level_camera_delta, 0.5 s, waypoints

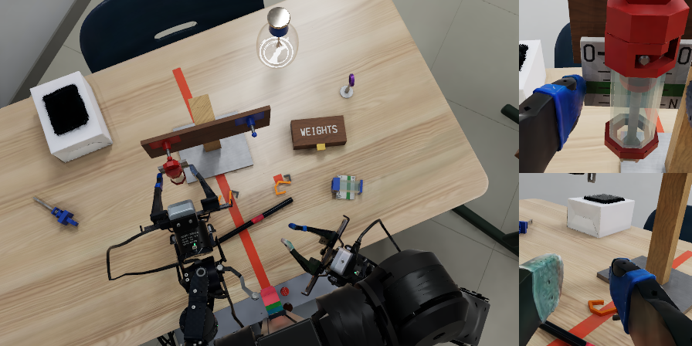R 58 967 116, -86 -20 47, 49 -8 87, 22. L -148 902 218, -29 -2 96, 96 0 29, 52. Camera 1105, 0 97 23, 100 0 0

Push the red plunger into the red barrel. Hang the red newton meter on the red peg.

R500500500500500500501 L498501519501500499485
